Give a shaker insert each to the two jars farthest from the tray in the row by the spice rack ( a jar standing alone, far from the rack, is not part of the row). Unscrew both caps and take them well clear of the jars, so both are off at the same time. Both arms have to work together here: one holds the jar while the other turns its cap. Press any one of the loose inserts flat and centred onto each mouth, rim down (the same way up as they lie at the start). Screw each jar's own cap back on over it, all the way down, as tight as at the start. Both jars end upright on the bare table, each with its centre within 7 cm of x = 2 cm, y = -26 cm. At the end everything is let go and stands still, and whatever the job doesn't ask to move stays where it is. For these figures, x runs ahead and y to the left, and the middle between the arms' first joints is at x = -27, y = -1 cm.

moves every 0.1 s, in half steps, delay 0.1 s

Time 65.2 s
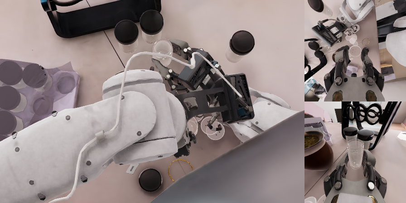C581 R503733312419508558558499581041e612685239 L517700271530595506522500402035e429634228

R508480493 L456496536500504500490
R520476488 L443498553500508500490e487472495
R538480466 L456514572500512500490e506480514
R552486448 L475530577501518503490
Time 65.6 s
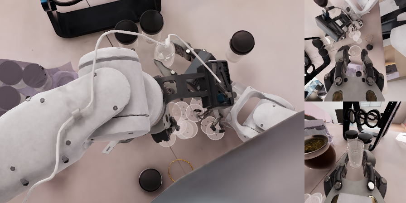C581 R506730310419507558558499581041e615684237 L509699278531595504516499401035e429632228

R552504439 L516550572499516502490
R548514444 L542562567500512500490
R531524462 L555570549500510500490
R517528480 L552568539
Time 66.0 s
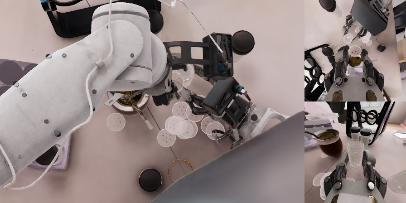C581 R515730299419507558558499581041e622679232 L513709292531595502504500400035e439634235

R508522493 L540556523497502501490
R502514496 L523544512
R499504502 L508528506
L502516501
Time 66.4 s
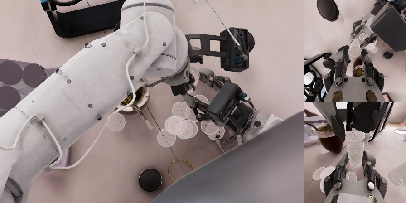C581 R516733298419507558558499581041e622679231 L520719297531595500503499400035e449640240

Re495502493 L500508500
Re496502491 L498504499
R503502499 Le501492503
hold
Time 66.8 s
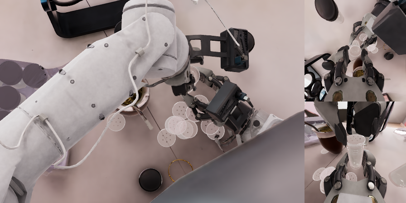C581 R516733298419507558558499581041e622679230 L520720297531595500503499400035e450640240

hold
hold
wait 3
L500504500
L500508500
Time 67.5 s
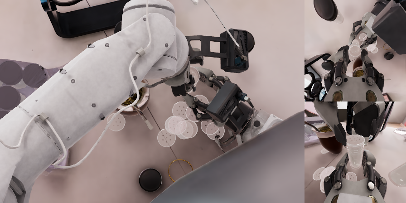C581 R516733298419507558558499581041e622679230 L520720297531595500503499400035e450640240

L500510500
L499510497
L499510497
L498510499e502488505
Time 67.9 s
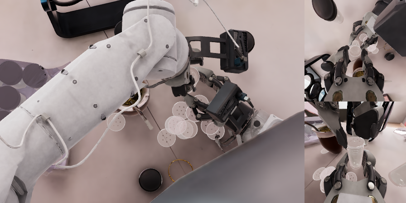C581 R516733298419507558558499581041e622679230 L520722297531595501503500400035e450639240

L499510497e503486506
L499510497
L501506498
L502506496
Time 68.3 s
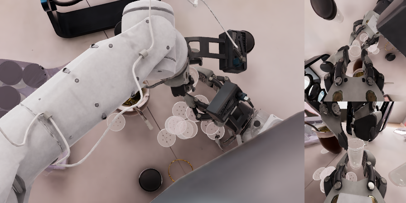C581 R516733298419507558558499581041e622679230 L520723297531595501503500400035e450638241

L500506496
L500506496
L500506496
L500506496
L500506496
L500506496
L500502496500502500518
L500500496500502500518
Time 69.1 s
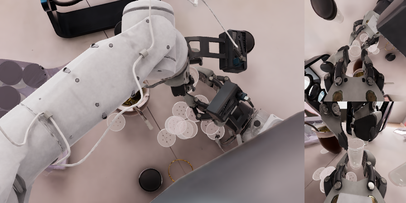C581 R516733298419507558558499581041e622679230 L520723297531595501503500400038e450638241

L500494496500500500514
L498486499
L488462493499496502500
L477442488498494504500e467458498
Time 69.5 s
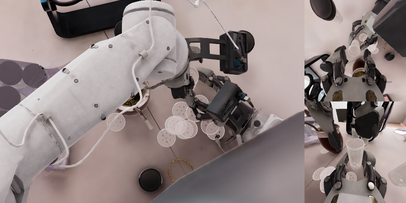C581 R516733298419507558558499581041e622679230 L519720296530595500504499400051e447636240

L456426477498488508500e447446488
L437422465500482513500
L431432446500480513512
L433446431497480514512
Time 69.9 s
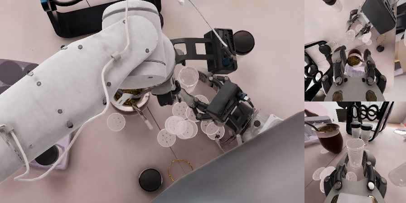C581 R516733298419507558558499581041e622679230 L508706289523597502517498402055e437627236

L435476414496478516508
L439498405497476514500
L448526396494478515500
L453540396494476515500
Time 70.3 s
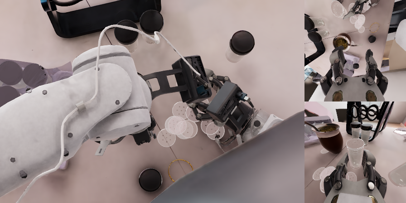C581 R516733298419507558558499581041e622679230 L495704271511599503535499406063e426624228

L475560406493480512500
L492572417494484511500e500516496
L520588432495490509500e522530518
L535598446496494507500
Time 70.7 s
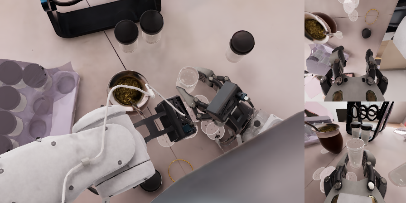C581 R516733298419507558558499581041e622679230 L492718256502600502548500412063e425629225

L544598455496496503500
L541594461496496503500
L527568474
L516544482
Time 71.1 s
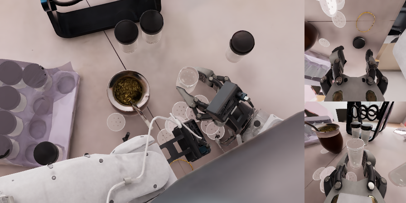C581 R516733298419507558558499581041e622679230 L500734249500600501550500413063e431637228

L505520494
L503508495
hold
hold
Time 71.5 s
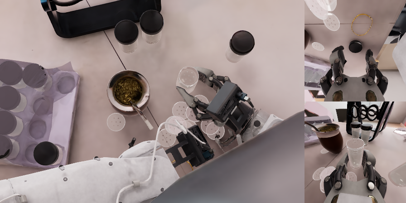C581 R516733298419507558558499581041e622679230 L501738248500600500550500413063e433641229

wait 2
L498508499
L498516499500498500500
L497526496
L499532497
L499526497
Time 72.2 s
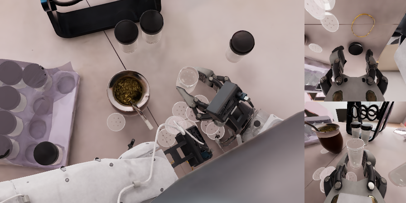C581 R516733298419507558558499581041e622679230 L501743248500600500551500414063e434642228

L499518497
L499508497500500500467
L501502498499500502467
L501500498500500500477
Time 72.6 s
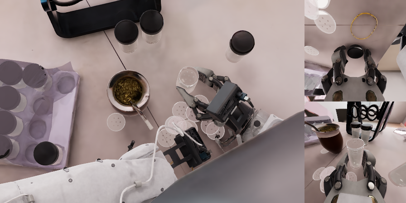C581 R516733298419507558558499581041e622679230 L501745248500600500551500414049e435644228

L500500500498500499485
L498492499498500499485
L500486500500500500485
L498458504500496500490
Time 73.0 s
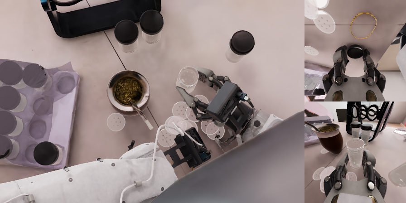C581 R516733298419507558558499581041e622679230 L501744247500600500551500414046e434642228

L497434505500494500490
L493408517503488499490
L492392520501482498490
L490384527503478499490
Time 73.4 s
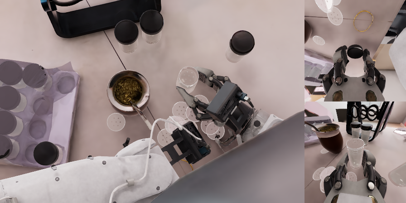C581 R516733298419507558558499581041e622679230 L499731248499600498557499418046e431637228

L493384530503478499490
L504394545503482499490
L511402560503484499490e509430525
L526426579503482499490e532436542
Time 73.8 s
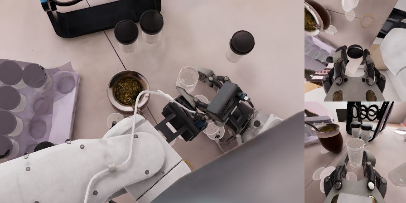C581 R516733298419507558558499581041e622679230 L499707255500600497570497429046e430627230

L531446600506480501490
L541482603504474500490
L546506601502470501490
L551534592500478500490e582502550
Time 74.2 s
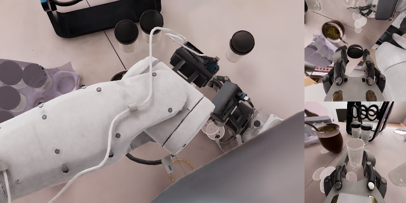C581 R516733298419507558558499581041e622679230 L506702272500600500580500440046e438622238

L550548590498484499490e588506544
L539558584501490503490
L540562575
L532558551
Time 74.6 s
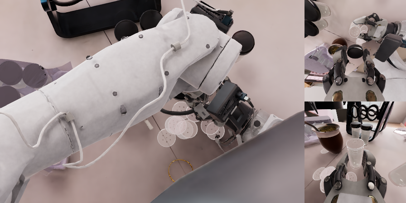C581 R516733298419507558558499581041e622679230 L516711290500600500585500448046e454625246

L520548535
L507530517
L502518505
L499506502
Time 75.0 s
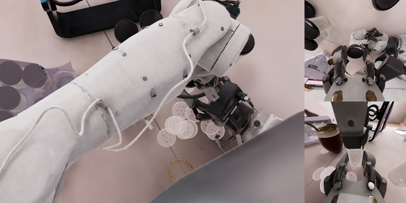C581 R516733298419507558558499581041e622679230 L519720296500600500586500449046e464630248

hold
hold
hold
L500502500498490499490
L500506500498482499490
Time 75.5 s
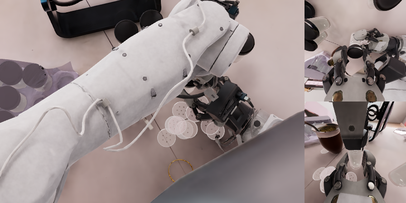C581 R516733298419507558558499581041e622679230 L519720296500600500586500450046e464631247

L501508498500472500490
L504508497501464498490
L504508497499460497490
L504508497498460499490
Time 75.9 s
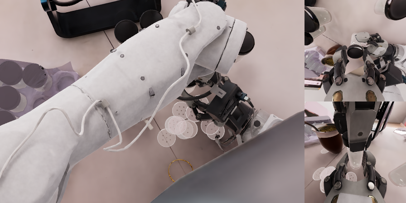C581 R516733298419507558558499581041e622679230 L519722296500600500596500473046e464633247

L501512498498478499490
L501514498
L501512498
L501512498
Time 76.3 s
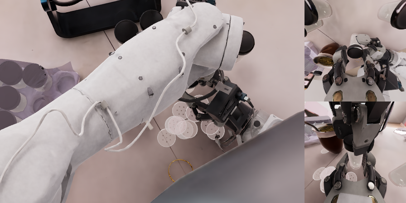C581 R516733297419507558558499581041e622679230 L519724296500600500599500483046e464635246

L501514498
L501510498
L500504500
hold
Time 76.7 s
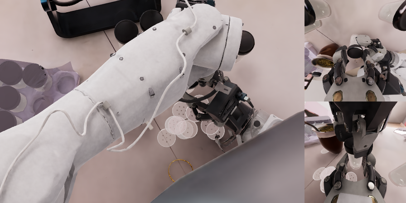C581 R516733298419507558558499581041e622679230 L519725296500600499599500483046e465636246

hold
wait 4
L499502497500514500490
L499500497500530500490
L498500499502546501490
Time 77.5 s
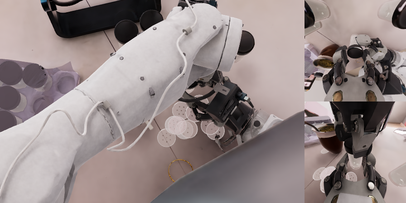C581 R516733298419507558558499581041e622679230 L519725296501600499596499473046e465635246

L498500499502556501490
L499500497500560500490
L501500498499560502490
L501500498499558502490
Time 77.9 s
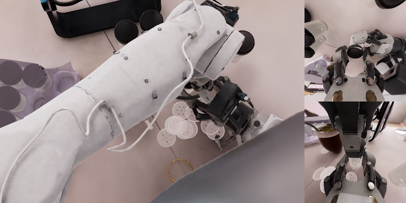C581 R516733298419507558558499581041e622679230 L519725296501600500580499440045e465633247

L501500498500558500490
L501500498500560500490
L501502498500560500490e500502500
L502502496500558500490e498506499
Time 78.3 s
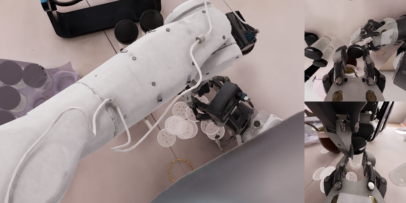C581 R516733297419507558558499581041e622679230 L519725297499600500541500409045e466630248

L503500495498556499490
L502500496498548499490
L502502496500540500490
L504502497500526500490e497510496
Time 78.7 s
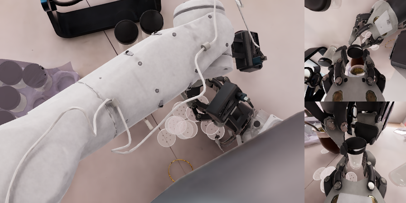C581 R516733297419507558558499581041e622679230 L519725297500600500507500400045e466631248

L505500496498518499490e496516495
L505502496499512497490
L505502496499512497490
L503500495498514499490
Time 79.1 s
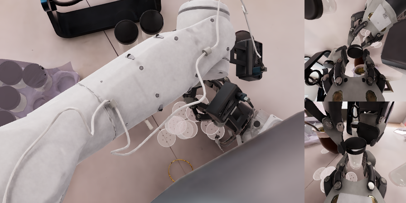C581 R516733297419507558558499581041e622679230 L519725297499600500497500400045e466632248

L503500495498514499490
L504500497498514499490
L500500500500500500490
L500500500500500500490
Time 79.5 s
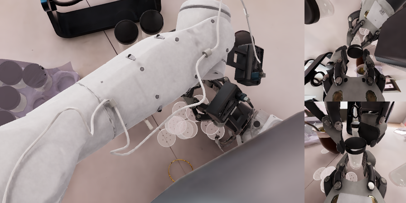C581 R516733297419507558558499581041e622679230 L519725297500600500489500401045e466631248

hold
hold
hold
hold
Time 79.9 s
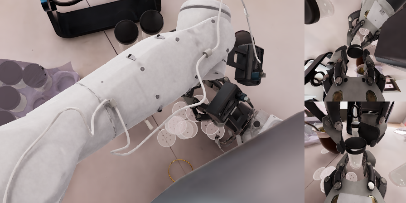C581 R516733297419507558558499581041e622679230 L519725297500600500489500401045e466631248

L500500500500500500519
L500500500500500500519
L500494500500500500515
L500486500
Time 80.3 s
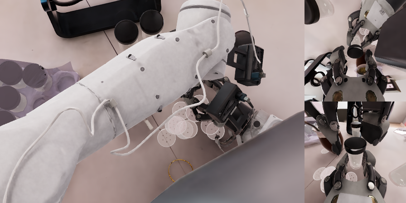C581 R516733297419507558558499581041e622679230 L519725297500600500489500401062e465630248

L495464497
L491446495
R501496503 L479428484
R501490503 L470418471
